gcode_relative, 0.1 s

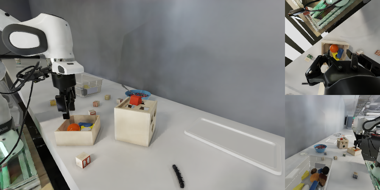R 221 -190 97, 2 1 -100, 57 82 2, 69. Camera 59 -748 357, 68 66 -32, 70 -71 4

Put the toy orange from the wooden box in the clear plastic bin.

G91 G1 X0.0 Y-0.3 Z-0.4 A0.0 B0.0 C0.0 S68.9
